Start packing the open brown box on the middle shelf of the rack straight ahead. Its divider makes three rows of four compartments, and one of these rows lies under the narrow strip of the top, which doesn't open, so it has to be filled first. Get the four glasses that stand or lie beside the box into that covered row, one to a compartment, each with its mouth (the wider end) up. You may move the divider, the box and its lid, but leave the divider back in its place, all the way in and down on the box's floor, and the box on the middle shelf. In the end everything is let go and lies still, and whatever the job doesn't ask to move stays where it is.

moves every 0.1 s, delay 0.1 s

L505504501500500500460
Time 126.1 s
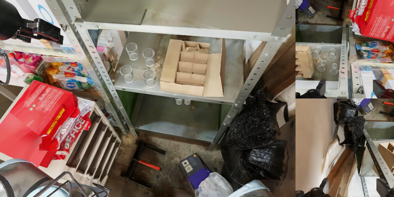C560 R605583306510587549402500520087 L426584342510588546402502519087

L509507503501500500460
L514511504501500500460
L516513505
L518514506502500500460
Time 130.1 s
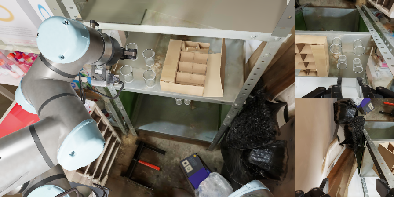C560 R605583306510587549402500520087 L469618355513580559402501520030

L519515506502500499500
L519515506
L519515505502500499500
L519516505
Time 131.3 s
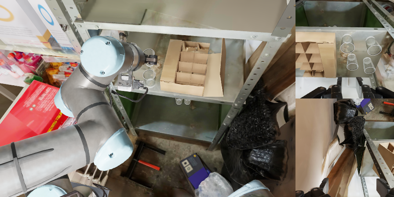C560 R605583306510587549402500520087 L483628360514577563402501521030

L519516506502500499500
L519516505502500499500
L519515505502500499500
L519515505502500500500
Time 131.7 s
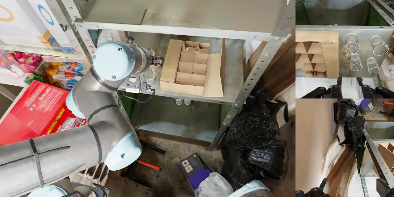C560 R605583306510587549402500520087 L487632361514575564402501521030

L519515505502501500500
L519515506502501500500
L519515506502501500500
L519515506502500500500
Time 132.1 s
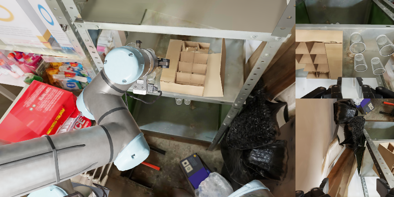C560 R605583306510587549402500520087 L492636362515574565402501521030

L519515506503500500500
L520515506
L519515506
L519515506502500499500
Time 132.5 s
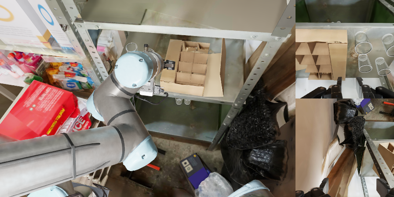C560 R605583306510587549402500520087 L496639364515573567402500522030

L519514506
L520514506502500499500
L520514506
L520515506502500500500
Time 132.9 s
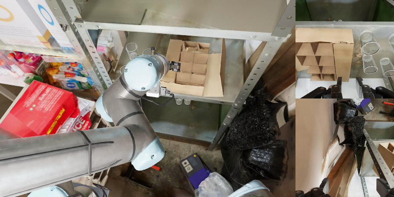C560 R605583306510587549402500520087 L500643365515572568402500522030

L520515506503500500500
L520515506
L519515506
L519514506502500499500
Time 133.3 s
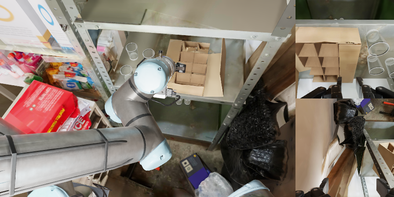C560 R605583306510587549402500520087 L505646367515571569402500522030

L519514506
L519515506502501499500
L520515506
L520515506502501500500
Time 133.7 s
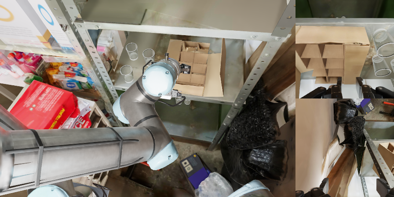C560 R605583306510587549402500520087 L510650368516570570402500522030

L520515506503500500500
L520515506
L519515505
L519515505502500499500
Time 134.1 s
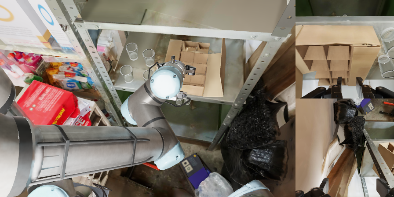C560 R605583306510587549402500520087 L514653370516568571402500522030

L519514505
L518513505502500499500
L517513505
L516512505
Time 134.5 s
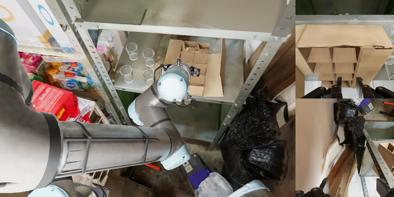C560 R605583306510587549402500520087 L518657371516567572402500522030

L514511504502500500500
L513510504
L512509504
L511508503
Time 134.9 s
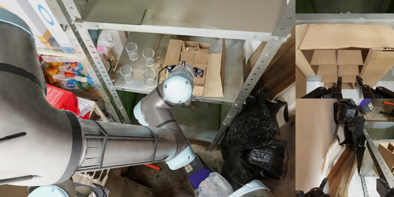C560 R605583306510587549402500520087 L522659372516566573402500522030

L510507503
L509506502501501500500
L508506502
L507505502
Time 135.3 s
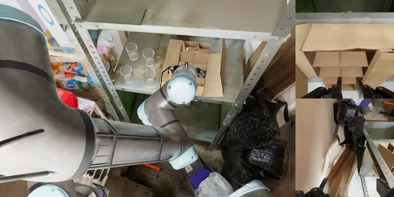C560 R605583306510587549402500520087 L524661372517566573403500522030

L506505502
L506504502
L504503502
L504503501501500500500
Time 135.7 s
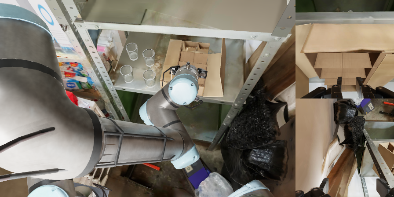C560 R605583306510587549402500520087 L525662373517566573403500523030

L504503501
L504503501
L504503501
L504503501
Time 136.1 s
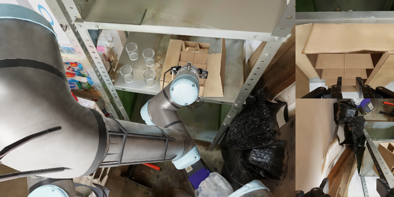C560 R605583306510587549402500520087 L526663373517565574403499523030

L504503501
L504503501
L504503501
L504503501
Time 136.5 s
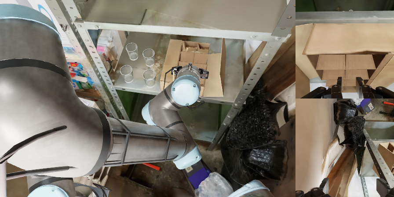C560 R605583306510587549402500520087 L527663373517565574403499523030

L504503501
L504503501501500499500
L503502501
L503502501
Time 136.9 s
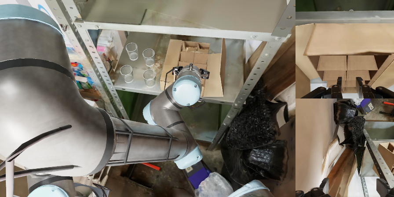C560 R605583306510587549402500520087 L528664374517565574403500523030

L502501501
hold
hold
hold
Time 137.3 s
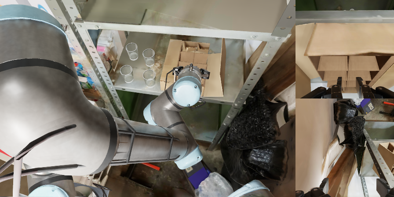C560 R605583306510587549402500520087 L528664374518564575403500523030

hold
L501504502499500501500
L501506503498500501500
L501508504497500501500
L501510505496500501500
L501510506496500501500
L501510506496500501500
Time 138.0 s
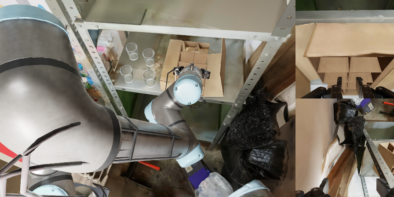C560 R605583306510587549402500520087 L529666375517566573403500523030

L501509505497500501500
L501508505
L501508504497499501500
L501507504
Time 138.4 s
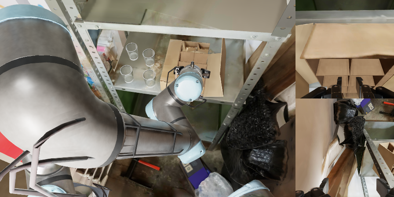C560 R605583306510587549402500520087 L529668376517568571403500523030

L501507504
L500506503
L500506503498500500500
L500505502
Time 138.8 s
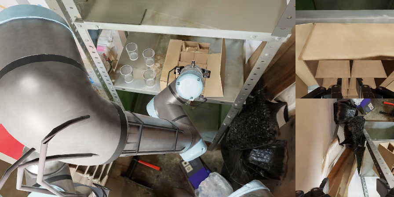C560 R605583306510587549402500520087 L529669377516569571403500522030

L500504502
L500504502498500500500
L500504502
L500504502
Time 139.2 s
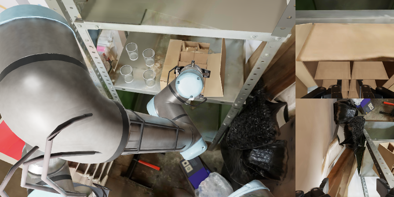C560 R605583306510587549402500520087 L530670377516570570403500523030

L500504502498500501500
L500504502
L500504502
L500504502
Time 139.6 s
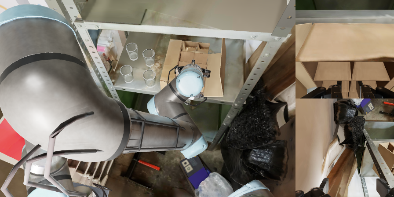C560 R605583306510587549402500520087 L530671378516571569403500523030

L500504502498500501500
L500504502
L499503502498500500470
L499502501499500500470
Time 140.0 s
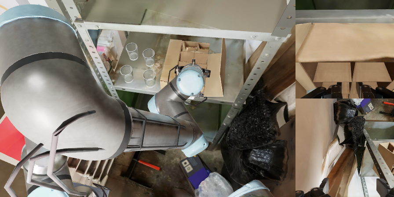C560 R605583306510587549402500520087 L530672378516572568403500523030

L499502501499500500470
hold
L499501500500500500483
hold
